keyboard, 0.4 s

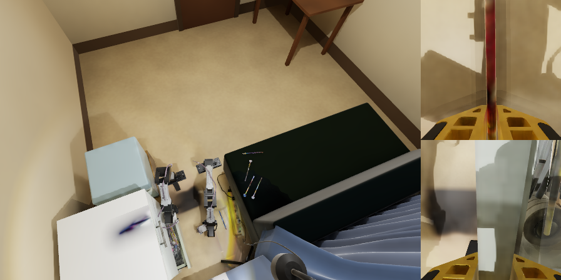R -290 1732 264, 2 100 2, -93 3 -38, 19. L -37 2008 186, -25 97 -3, -51 -10 86, 6. Camera 1914, 0 89 46, 100 0 0

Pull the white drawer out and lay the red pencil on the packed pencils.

R> x19 L> d18 r43 w5 i1 q7 x6
